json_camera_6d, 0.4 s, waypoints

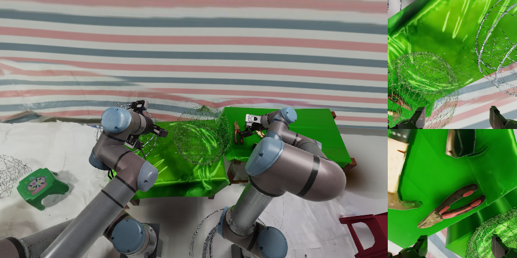R 285 -2 1180, -47 20 86, -58 66 -47, 87. L -162 -7 886, 22 6 97, -87 -44 23, 88. Camera 1076, 1 -56 -83
{"right": {"position": [0.285, -0.002, 1.180], "rotation": [0.658, 0.726, 0.199, -0.584, 0.660, -0.473], "gripper": 0.087}, "left": {"position": [-0.162, -0.007, 0.886], "rotation": [-0.438, 0.898, 0.042, -0.871, -0.436, 0.226], "gripper": 0.088}}

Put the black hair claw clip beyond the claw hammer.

{"right": {"position": [0.321, 0.031, 1.168], "rotation": [0.202, 0.965, -0.167, -0.960, 0.161, -0.228], "gripper": 0.087}, "left": {"position": [-0.178, -0.028, 0.839], "rotation": [-0.334, 0.942, -0.041, -0.925, -0.319, 0.208], "gripper": 0.088}}
